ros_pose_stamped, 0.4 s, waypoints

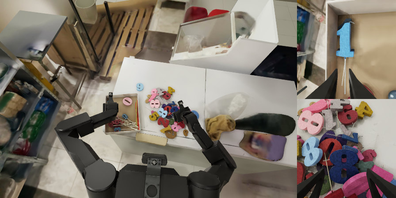R 482 -157 72, 58 32 -75, 48 -88 0, 73. L 474 331 45, 29 32 -90, 21 -94 -27, 20. Camera 6 22 1140, 46 3 -89, 8 -100 1
right_pose: {position: {x: 0.4822, y: -0.1575, z: 0.0720}, orientation: {x: -0.907, y: -0.231, z: -0.341, w: 0.088}}
right_gripper: {position: 0.0727}
left_pose: {position: {x: 0.4740, y: 0.3309, z: 0.0453}, orientation: {x: -0.972, y: -0.081, z: -0.161, w: 0.151}}
left_gripper: {position: 0.0195}

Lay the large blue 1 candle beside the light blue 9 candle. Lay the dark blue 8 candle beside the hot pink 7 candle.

right_pose: {position: {x: 0.4823, y: -0.1576, z: 0.0723}, orientation: {x: -0.907, y: -0.231, z: -0.342, w: 0.087}}
right_gripper: {position: 0.0721}
left_pose: {position: {x: 0.4776, y: 0.3340, z: 0.0240}, orientation: {x: -0.973, y: -0.076, z: -0.161, w: 0.145}}
left_gripper: {position: 0.0189}
